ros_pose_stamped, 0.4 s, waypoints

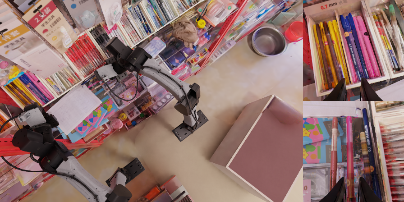R 419 -1 34, 33 62 -71, 93 -7 37, 16. L 428 297 100, 93 -8 -36, -15 -97 -19, 18. Camera 62 7 802, 18 -13 -98, -59 -81 0
right_pose: {position: {x: 0.4189, y: -0.0014, z: 0.0344}, orientation: {x: -0.631, y: -0.676, z: -0.367, w: 0.101}}
right_gripper: {position: 0.0164}
left_pose: {position: {x: 0.4280, y: 0.2966, z: 0.1003}, orientation: {x: -0.817, y: 0.117, z: -0.564, w: 0.033}}
left_gripper: {position: 0.0176}

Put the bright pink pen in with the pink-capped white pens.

right_pose: {position: {x: 0.4259, y: 0.0005, z: 0.0133}, orientation: {x: -0.637, y: -0.680, z: -0.345, w: 0.112}}
right_gripper: {position: 0.0175}
left_pose: {position: {x: 0.4281, y: 0.2965, z: 0.1005}, orientation: {x: -0.817, y: 0.117, z: -0.564, w: 0.033}}
left_gripper: {position: 0.0174}
